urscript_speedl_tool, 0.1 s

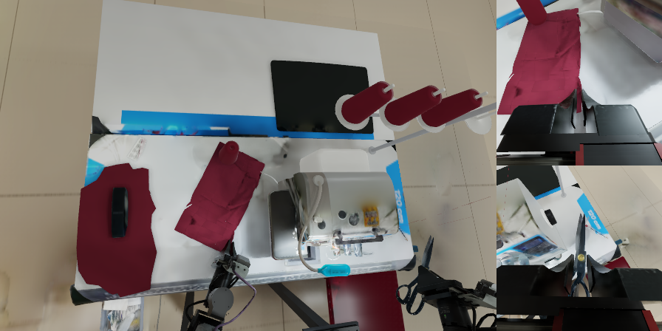R 636 595 -162, 37 48 80, 91 0 -42, 25. L 108 831 -103, 36 32 88, 90 12 -41, 9. Camera 852, 20 96 20, 98 -20 0

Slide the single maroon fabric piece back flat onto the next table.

speedl(in_tool([-0.039, 0.025, 0.125, 0.11, 0.01, -0.05]), a=5) # right
rq_move(255) # right
speedl(in_tool([0.000, 0.000, 0.000, 0.00, 0.00, 0.00]), a=5) # left
rq_move(255) # left
